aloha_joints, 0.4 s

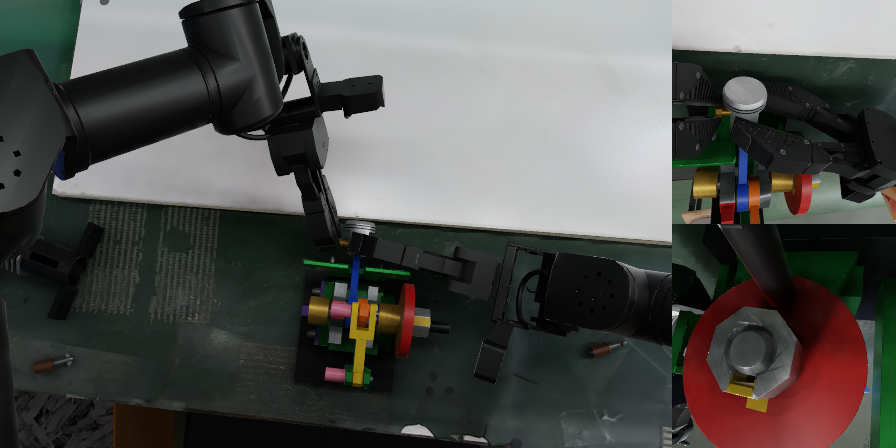R joints -84 -51 139 -106 41 0 -34, 339 -12 39, 20 95 -24, -8 26 96, 40. L joints -90 20 -115 -72 61 44 -77, 344 31 41, -66 -30 -69, -72 2 69, 11. Camera 203 9 893, 18 2 -98, 9 -100 0
[-1.573, 0.341, -2.013, -1.253, 1.061, 0.769, -1.344, 0.10, -1.462, -0.895, 2.423, -1.841, 0.719, -0.002, -0.602, 0.37]

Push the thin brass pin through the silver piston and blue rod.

[-1.572, 0.337, -2.012, -1.250, 1.063, 0.770, -1.343, 0.25, -1.462, -0.895, 2.423, -1.841, 0.719, -0.002, -0.602, 0.00]
